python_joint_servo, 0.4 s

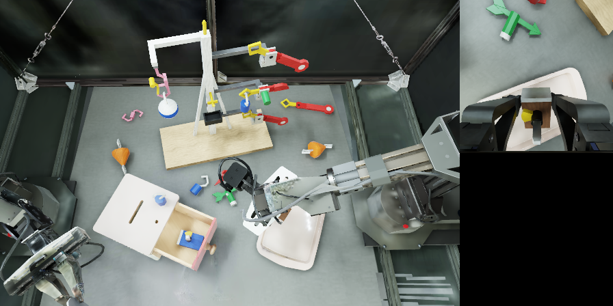R joints 7 4 22 -13 69 50, 2 -140 88, 23 -9 -97, 77 -59 23, 36. L joints -27 -32 80 -153 49 -18, -201 239 208, -74 -68 -1, -68 74 0, 3. Camera -196 -27 821, 42 -2 -91, -2 -100 1
right.servo_j([0.118, 0.071, 0.390, -0.228, 1.206, 0.877])
right.gripper.move(0.036)
left.servo_j([-0.471, -0.559, 1.392, -2.669, 0.858, -0.312])
left.gripper.move(0.003)

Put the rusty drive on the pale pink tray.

right.servo_j([0.073, 0.115, 0.484, 0.136, 1.179, 0.514])
right.gripper.move(0.022)
left.gripper.move(0.000)
